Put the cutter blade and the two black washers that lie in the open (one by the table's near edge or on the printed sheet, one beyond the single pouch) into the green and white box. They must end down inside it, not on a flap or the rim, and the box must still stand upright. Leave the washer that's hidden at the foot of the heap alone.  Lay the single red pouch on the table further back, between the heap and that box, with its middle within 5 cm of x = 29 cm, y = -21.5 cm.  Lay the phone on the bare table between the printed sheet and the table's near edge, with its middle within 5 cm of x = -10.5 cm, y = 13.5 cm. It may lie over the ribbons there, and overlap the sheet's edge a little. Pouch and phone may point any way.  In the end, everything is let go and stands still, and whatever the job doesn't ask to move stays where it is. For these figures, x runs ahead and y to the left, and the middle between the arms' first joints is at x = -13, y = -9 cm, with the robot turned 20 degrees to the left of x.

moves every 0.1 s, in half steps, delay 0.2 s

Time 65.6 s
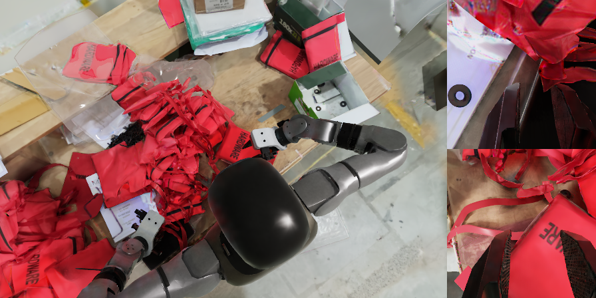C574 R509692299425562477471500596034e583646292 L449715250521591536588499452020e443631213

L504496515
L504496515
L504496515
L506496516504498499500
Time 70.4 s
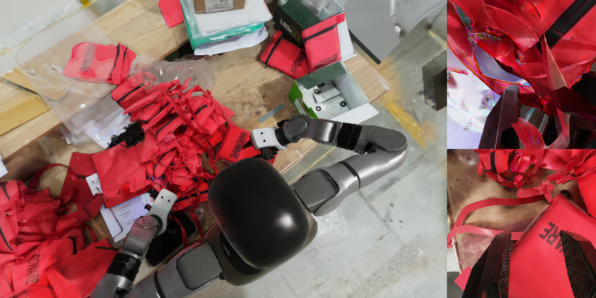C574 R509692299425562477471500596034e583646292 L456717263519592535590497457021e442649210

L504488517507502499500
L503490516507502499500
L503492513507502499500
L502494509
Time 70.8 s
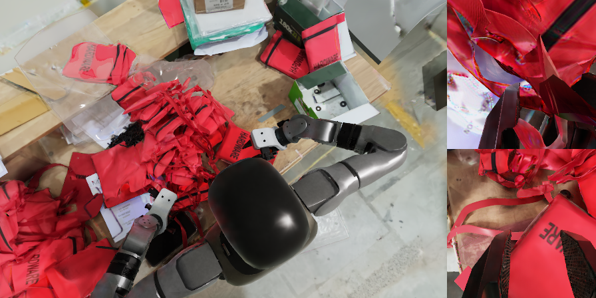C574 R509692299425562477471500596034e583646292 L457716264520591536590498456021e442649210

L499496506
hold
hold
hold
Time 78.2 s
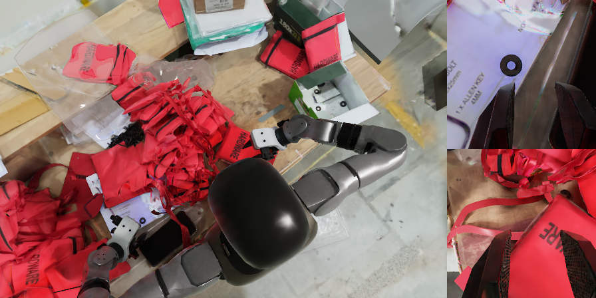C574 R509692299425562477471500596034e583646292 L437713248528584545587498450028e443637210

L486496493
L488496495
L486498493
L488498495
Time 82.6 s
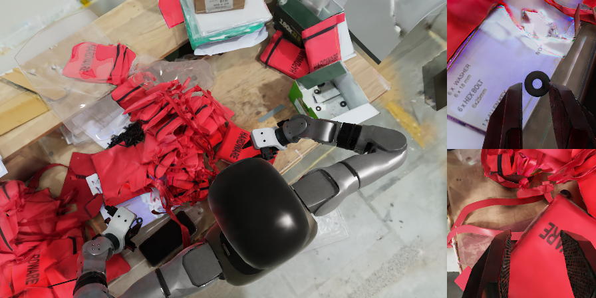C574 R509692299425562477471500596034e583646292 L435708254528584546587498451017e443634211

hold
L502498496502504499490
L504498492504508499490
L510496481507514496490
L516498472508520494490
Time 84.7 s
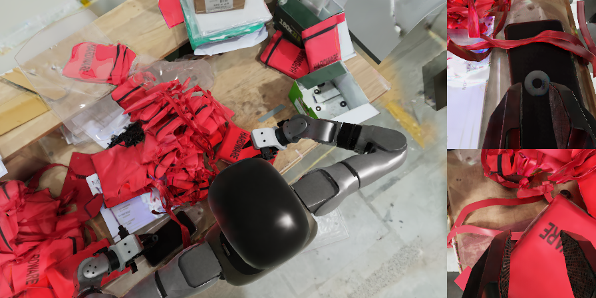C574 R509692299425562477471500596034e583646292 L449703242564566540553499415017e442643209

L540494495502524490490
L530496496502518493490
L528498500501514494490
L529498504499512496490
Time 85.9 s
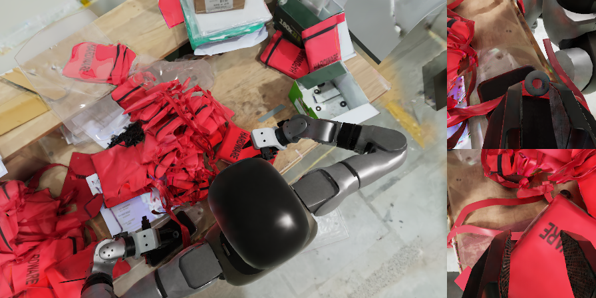C574 R509692299425562477471500596034e583646292 L464700246578558523529499404017e442642210

L531498516500510500490
L527498514497508500490
L527498517498506501490
L528498518
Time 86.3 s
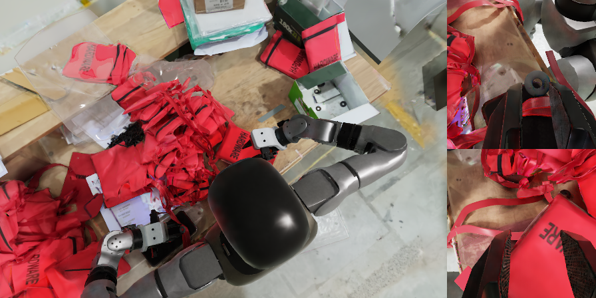C574 R509692299425562477471500596034e583646292 L469699249579559519524499403017e441642211

L529498520498506501490
L529498520498506501490
L528498518498506501490
L528496518
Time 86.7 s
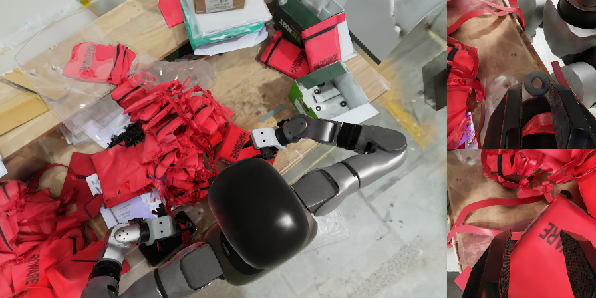C574 R509692299425562477471500596034e583646292 L473698252578560517522498402017e441642211

L528496521500504503490
L529496523
L531496522501504504490
L531496522499502506490
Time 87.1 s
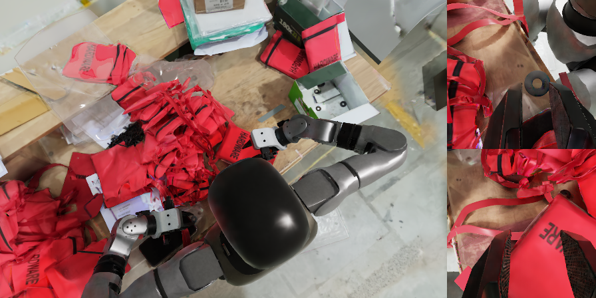C574 R509692299425562477471500596034e583646292 L477698256577562515521498402017e441643212

L531496522498500507490
L531496522498500507490e498520504
L525496515e498518501
L525496515501498507490
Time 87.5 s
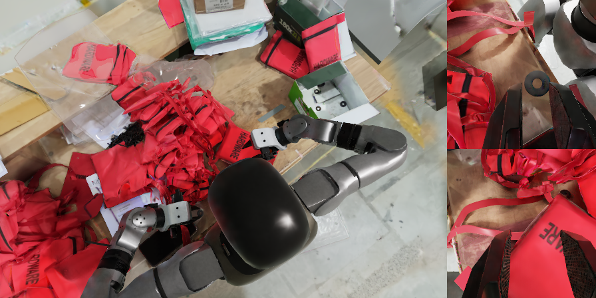C574 R509692299425562477471500596034e583646292 L481697260575565515521498402017e440644213

L525496515499494511490
L527496514500496510490
L527500511499490511490
L530502509497484513490
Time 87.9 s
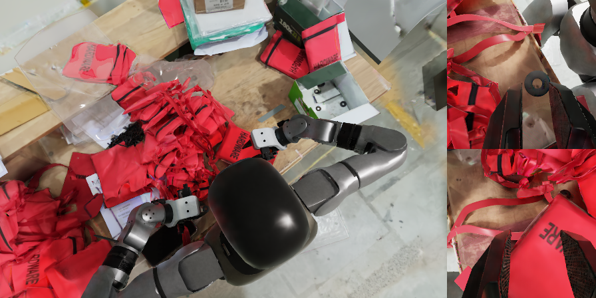C574 R509692299425562477471500596034e583646292 L484697263570569516524498403017e440646214

L529512504494480515490
L526522500493478516490
L517522496495482512490
L513524494495486509490
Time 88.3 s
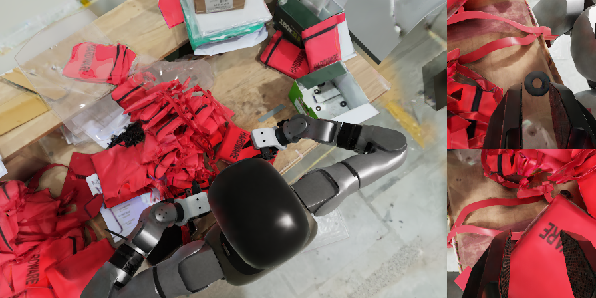C574 R509692299425562477471500596034e583646292 L488699265561575523536499407017e439648216

L512524498496488508490
L514528499495488507490
L515532496494486505490
L518526488493492501490
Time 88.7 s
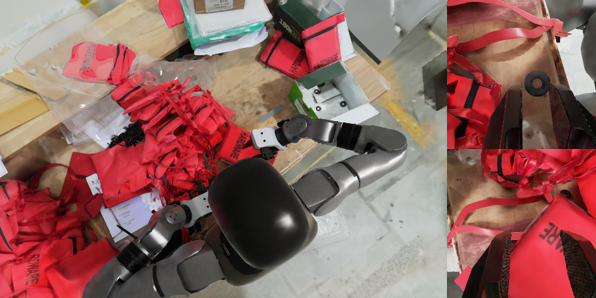C574 R509692299425562477471500596034e583646292 L488703266553580528544502410017e439651218

L518526488493492501490
L516528494494492502490
L517532499496492501490
L510526500497494503490
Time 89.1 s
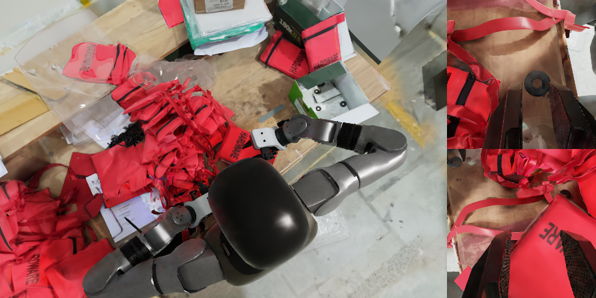C574 R509692299425562477471500596034e583646292 L490708265550582529551500414017e438653222

L507526502497494503490
L508526504498494504490
L512530505498494501490
L511532504497492503490
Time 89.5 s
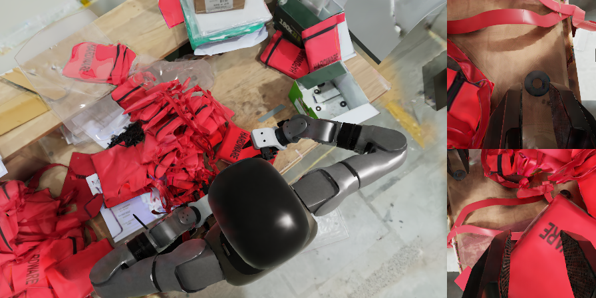C574 R509692299425562477471500596034e583646292 L491713266546583530555499417017e439658225

L508520504
L507514502
L507512502501500502490
L511508501502500499514
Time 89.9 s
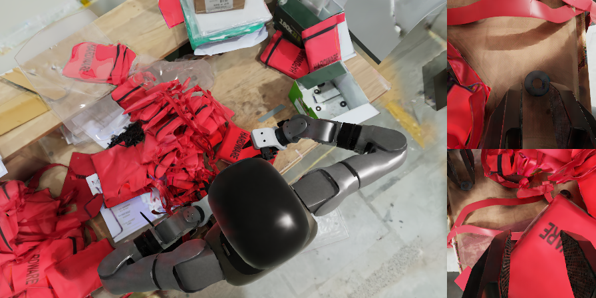C574 R509692299425562477471500596034e583646292 L491717267543585530559498420017e440662226

L510502502502502499512
L507500499502502499510e498498507
L507500499
L507500496
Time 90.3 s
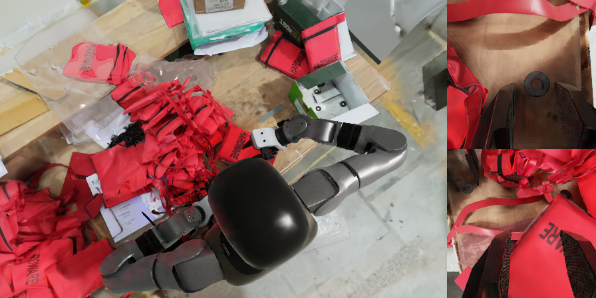C574 R509692299425562477471500596034e583646292 L492718267543585531560499420028e440663227

L507498496
L506486495
L503474495
L494448489506502492500
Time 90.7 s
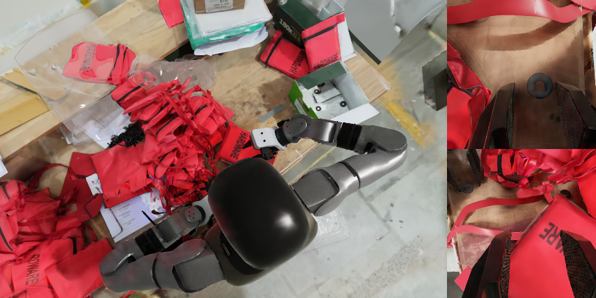C574 R509692299425562477471500596034e583646292 L492718267543585531560499420028e439661226

L484428490513502487500
L492442494513502487500
L511464507511504488500
L515484509506504492500
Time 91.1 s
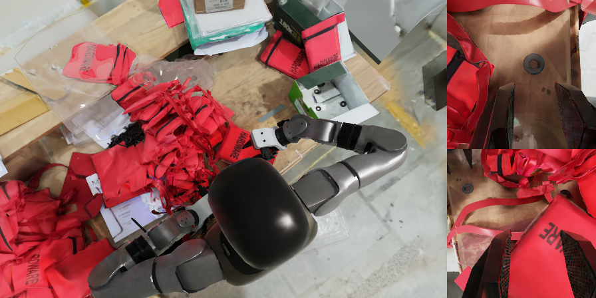C574 R509692299425562477471500596034e583646292 L488710264545583533561498421028e438654222

L505492506
L504494505
L501496504
L503496503
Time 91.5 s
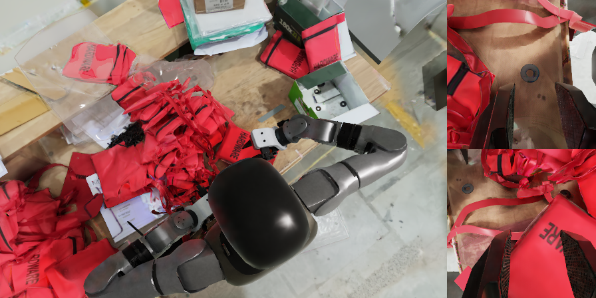C574 R509692299425562477471500596034e583646292 L489708265548581533560498420028e438652220

L503496503
hold
hold
hold
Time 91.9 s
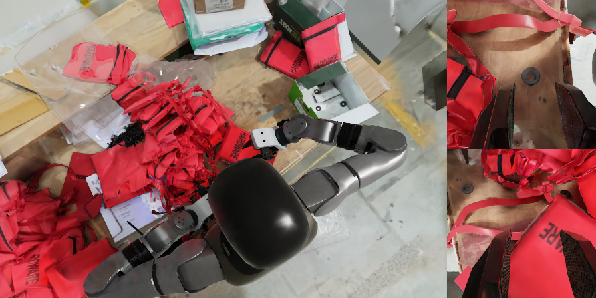C574 R509692299425562477471500596034e583646292 L490708265549580534559499419028e438652221

hold
L501498502503502497500
L504494502505506496500
L505486506511512488500
L505482506514516486500
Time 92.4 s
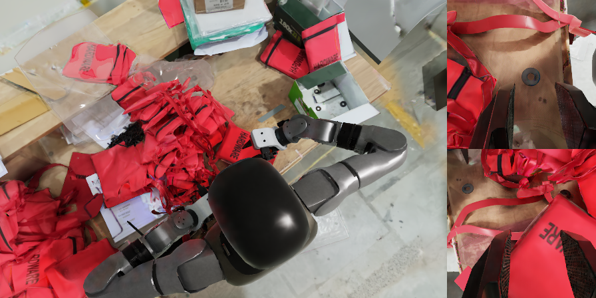C574 R509692299425562477471500596034e583646292 L490707266550579535558499419028e438651220

L506478508519520482500
L510474510519524479500
L508472506519524476500
L507470505521524475500
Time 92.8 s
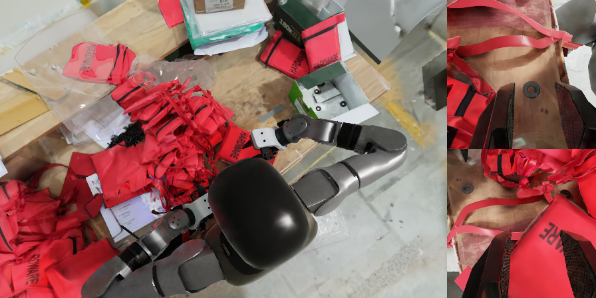C574 R509692299425562477471500596034e583646292 L492704267562570535549501413028e439649218

L503468503521526475500
L500468503522526474500
L497468500522526474500
L493470495522526474500
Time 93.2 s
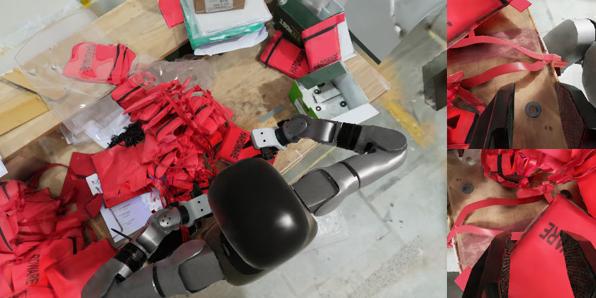C574 R509692299425562477471500596034e583646292 L493698267577555532536505407028e439649217

L487472490521524475500
L482474484519522476500
L484482490512514483500
L481486490510510487500
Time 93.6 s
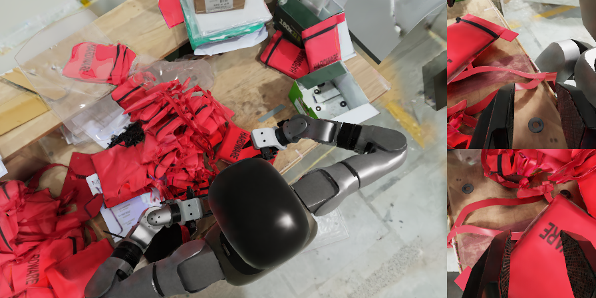C574 R509692299425562477471500596034e583646292 L492694265589539525522512403028e439652218

L477490485510508490500
L472490482510508490500
L477492488508504491500
R497502497 L477494488506502495500
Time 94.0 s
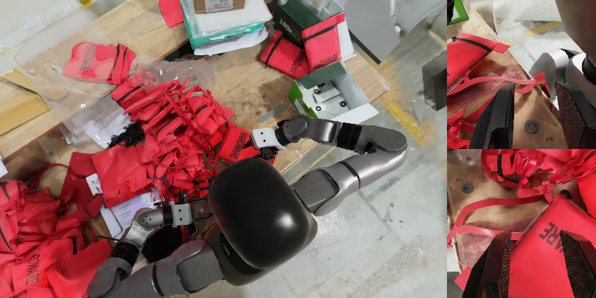C574 R509692299425562477471500596034e583647292 L489692262593532520515515402028e439654218

R495504494 L475498485506500498500
R492506491 L472498482506500498500
R491508489 L469500481
R491508489499498498500 L470500483504500499500
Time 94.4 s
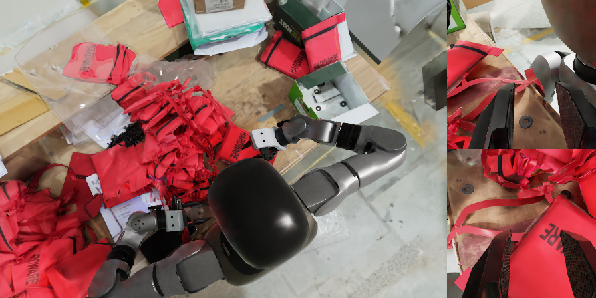C574 R509692298425562477471501596034e583647292 L486692259594528518514518403028e440654217

R490512485 L469502481504498502500
R489514480497498497500 L469504481
R487516477 L468506480503496503500
R485516476496500495500 L466506481502496506500
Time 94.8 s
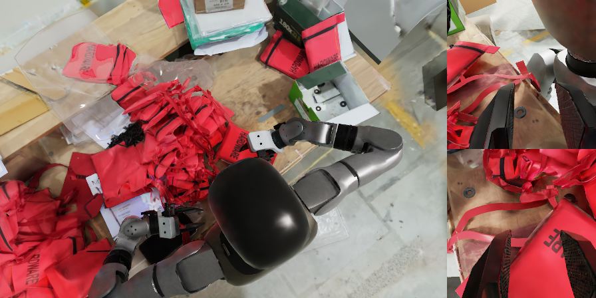C574 R507694296425562476470502596034e582650293 L482692255594527518513521403028e440654216

R487518475496500495500 L468508480502496506500
R487520475496500495500 L468508480502496506500
R492514481 L476506486
R492514481499498496500 L474506487501494504500
